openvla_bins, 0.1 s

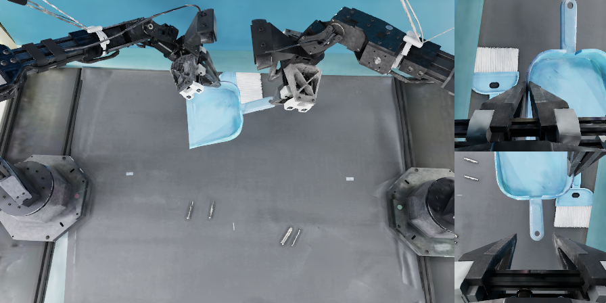R 94 -124 741, -40 34 85, -7 -94 34, 48. L -25 -158 839, 67 36 65, 2 86 -50, 2. Camera 881, -1 -34 -94

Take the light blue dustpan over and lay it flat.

131 126 122 128 128 128 180 118 128 128 128 128 128 0
